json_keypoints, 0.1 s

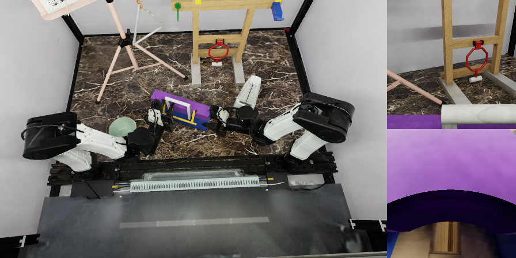R 181 -65 81, 37 88 -31, 92 -39 1, 40. L 199 81 192, 92 -38 1, -38 -92 0, 32. Camera -189 -3 878, 38 -1 -92, -4 -100 -1
{"right": {"points": [136.9, -170.1, 118.4, 153.4, -53.3, 80.9, 209.2, -76.6, 81.6]}, "left": {"points": [87.6, 127.3, 190.1, 188.7, 57.7, 191.9, 208.3, 105.3, 191.8]}}

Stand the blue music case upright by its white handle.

{"right": {"points": [136.1, -168.9, 120.2, 168.6, -59.0, 83.0, 187.2, -66.3, 83.0]}, "left": {"points": [88.0, 127.5, 192.2, 190.6, 60.3, 194.8, 209.2, 108.5, 194.7]}}
